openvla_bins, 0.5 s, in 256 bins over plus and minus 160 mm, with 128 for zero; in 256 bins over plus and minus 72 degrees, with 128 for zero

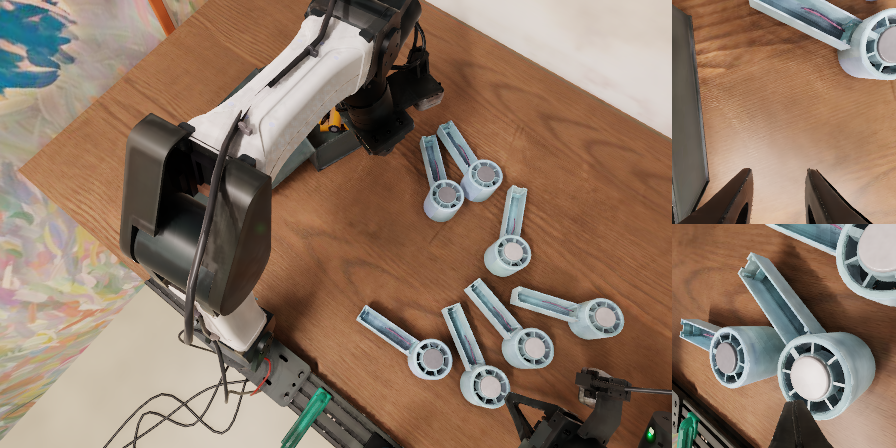R 235 232 554, -37 -29 88, 76 45 47, 0. L 68 -123 632, 26 27 93, 52 77 -37, 25. Camera 704, -1 -33 -94

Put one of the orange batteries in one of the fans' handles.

128 128 128 128 128 128 0 96 63 160 119 94 62 89
